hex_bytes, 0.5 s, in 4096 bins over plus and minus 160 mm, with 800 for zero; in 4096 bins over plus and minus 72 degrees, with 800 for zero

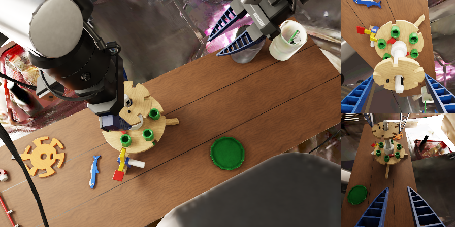R 101 520 358, -70 64 -31, -42 -1 91, 36. L -86 526 231, 27 96 3, -12 0 99, 96. Camera 878, 0 93 36, 100 0 0

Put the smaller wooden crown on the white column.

800800800800800800A4881A80A854800800800757
